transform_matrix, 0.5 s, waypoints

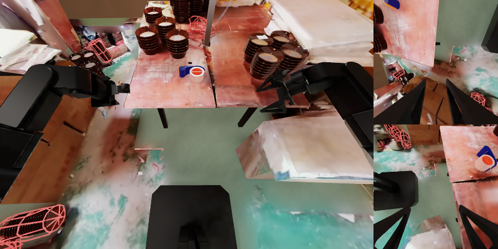R 558 -275 205, 11 64 -76, 99 -10 7, 99. L 569 317 206, 45 -5 -89, -89 -9 -45, 41. Base. Camera 217 28 599, 50 0 -87, 0 -100 0
right matrix: 0.031 0.993 0.115 0.558 0.764 -0.098 0.637 -0.275 0.644 0.068 -0.762 0.205; gripper: 0.099
left matrix: 0.060 -0.890 0.451 0.569 -0.994 -0.093 -0.051 0.317 0.088 -0.446 -0.891 0.206; gripper: 0.041
base: 0.000 0.000 0.000

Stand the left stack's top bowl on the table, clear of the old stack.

right matrix: -0.106 0.991 -0.078 0.559 0.788 0.132 0.602 -0.285 0.607 0.002 -0.795 0.230
left matrix: -0.012 -0.908 0.418 0.570 -1.000 0.009 -0.010 0.328 0.005 -0.418 -0.908 0.202; gripper: 0.038
